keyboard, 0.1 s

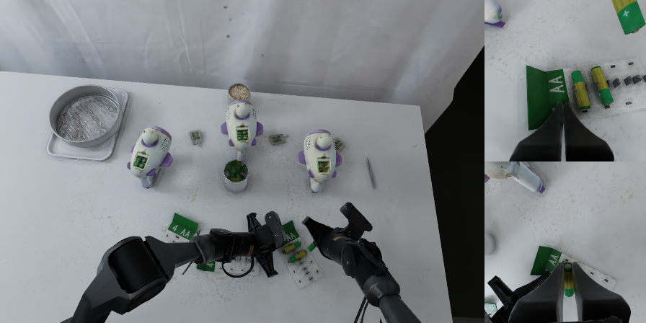R 215 903 258, -11 90 42, 74 35 -57, 12. L 117 990 269, 66 72 21, 31 0 -95, 0. Camera 1003, 2 89 46, 100 -2 0

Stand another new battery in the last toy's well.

R> d3 r8 w8 i5 q3 l3 x12
